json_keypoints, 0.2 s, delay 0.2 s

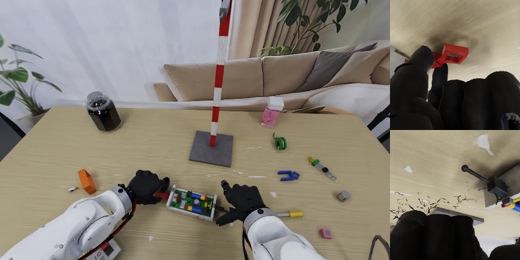R 361 -118 54, 11 49 -87, -97 23 0, 85, tips -27 -86 212, -11 -204 208, -4 -128 129, 4 -129 100, 23 -132 101. L 411 109 20, -13 -49 -86, 97 -23 -1, 12, tips -6 150 190, 1 160 180, -21 139 96, -6 135 87, 10 128 81. Camera 161 -12 621, 68 1 -74, 0 -100 -1
{"right": {"points": [347.7, -176.6, 157.6, 412.3, -130.2, 53.6, 310.3, -106.0, 53.9], "thumb": [-26.8, -86.2, 212.4], "index": [-10.5, -203.9, 208.3], "middle": [-4.1, -128.2, 128.6], "ring": [4.4, -128.6, 100.2], "little": [23.4, -131.8, 101.2]}, "left": {"points": [426.6, 167.2, 123.2, 426.6, 105.0, 19.3, 395.3, 112.5, 19.8], "thumb": [-6.3, 150.2, 190.0], "index": [0.8, 160.3, 180.3], "middle": [-20.7, 138.6, 96.1], "ring": [-5.9, 135.0, 86.9], "little": [10.4, 127.7, 80.7]}}

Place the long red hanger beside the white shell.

{"right": {"points": [345.3, -177.0, 164.0, 410.7, -129.9, 60.1, 305.6, -105.8, 60.8], "thumb": [-26.7, -86.3, 212.4], "index": [-10.5, -203.8, 208.3]}, "left": {"points": [426.5, 166.9, 123.3, 420.6, 106.4, 19.4, 401.2, 111.1, 19.7], "thumb": [-6.5, 150.2, 190.0], "index": [0.7, 160.6, 180.5]}}
